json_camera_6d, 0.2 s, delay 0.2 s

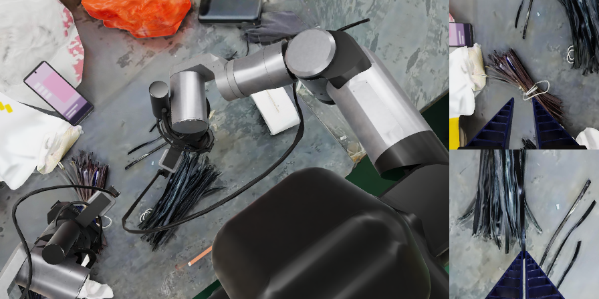R -91 -8 1136, -10 38 92, -90 -43 8, 5. L -301 139 1029, -1 -24 97, 70 69 18, 29. Camera 1173, 0 -17 -99
{"right": {"position": [-0.091, -0.008, 1.136], "rotation": [-0.428, 0.816, -0.389, -0.898, -0.433, 0.081], "gripper": 0.005}, "left": {"position": [-0.301, 0.139, 1.029], "rotation": [0.713, -0.682, -0.161, 0.701, 0.690, 0.181], "gripper": 0.029}}

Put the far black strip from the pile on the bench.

{"right": {"position": [-0.094, -0.009, 1.134], "rotation": [-0.427, 0.815, -0.391, -0.898, -0.433, 0.078], "gripper": 0.000}, "left": {"position": [-0.301, 0.139, 1.029], "rotation": [0.714, -0.682, -0.161, 0.700, 0.691, 0.181], "gripper": 0.030}}
